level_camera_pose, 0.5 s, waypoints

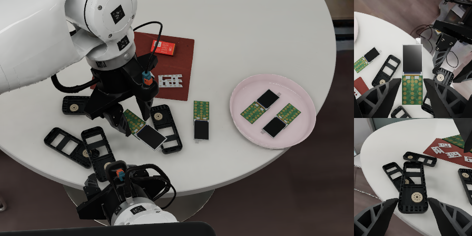R -57 803 373, -34 57 75, 91 0 42, 43. L -11 725 436, 24 96 -15, -65 4 -76, 33. Camera 853, 7 85 53, 100 -8 0
R486701343466557575591500542043 L497681359524596485435504424033

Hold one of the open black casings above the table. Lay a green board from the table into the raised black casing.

R486701343466557575591500541030 L480689359520595475409509459027
